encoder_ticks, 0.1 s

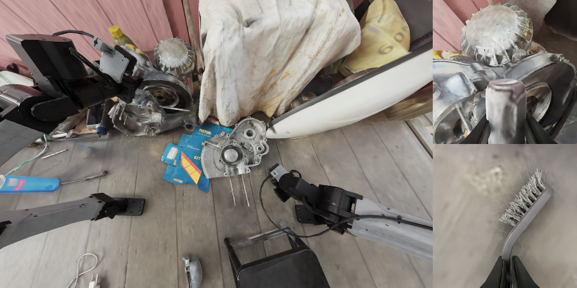R joints 62 67 24 -28 9 20, 127 -253 19, 30 22 -93, 64 -77 2, 7. L joints -22 84 80 -26 -7 25, 426 286 316, 85 -21 -48, -43 -80 -42, 26. Camera 92 3 612, 34 3 -94, 3 -100 -2
2754,2811,2326,1733,2153,2279,7,1800,3000,2964,1757,1967,2328,26

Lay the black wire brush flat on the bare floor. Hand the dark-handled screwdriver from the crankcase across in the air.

2665,2755,2413,1602,2057,2147,0,1789,3023,3011,1732,1964,2320,0
